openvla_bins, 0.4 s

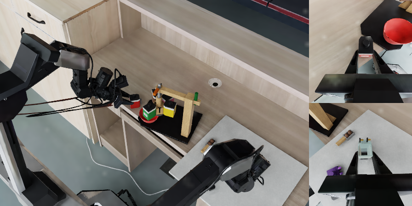R 286 207 1174, -2 -26 97, 100 -1 1, 34. L -106 -14 1384, 81 24 54, 22 74 -64, 34. Camera 1073, 0 -66 -75

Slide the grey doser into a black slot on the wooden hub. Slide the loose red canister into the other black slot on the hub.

128 128 128 128 128 128 0 128 128 128 128 127 129 0
